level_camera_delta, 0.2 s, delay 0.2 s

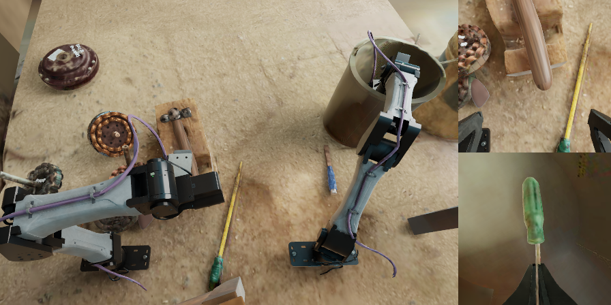R 515 798 603, 16 97 16, 97 -12 -23, 2. L -117 641 246, -3 88 47, 100 1 4, 89. Camera 904, 0 88 48, 100 1 0

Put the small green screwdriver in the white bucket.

R496515495495499501498 L500500500500500500501
